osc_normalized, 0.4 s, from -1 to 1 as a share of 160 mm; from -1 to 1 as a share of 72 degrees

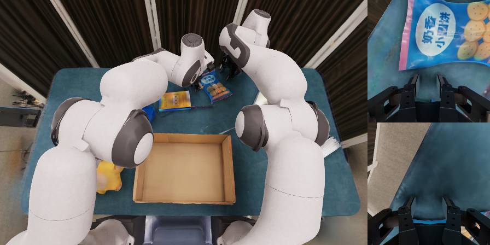R 744 -234 20, -14 23 -96, -86 -51 0, 45. L 669 -75 22, 5 -7 -100, -81 -59 0, 30. Camera 150 -27 874, 36 0 -93, 1 -100 0

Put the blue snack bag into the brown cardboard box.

[-0.021, 0.034, -0.004, 0.000, 0.000, 0.000, -0.06, 0.022, -0.036, -0.005, 0.000, 0.000, 0.000, 0.30]
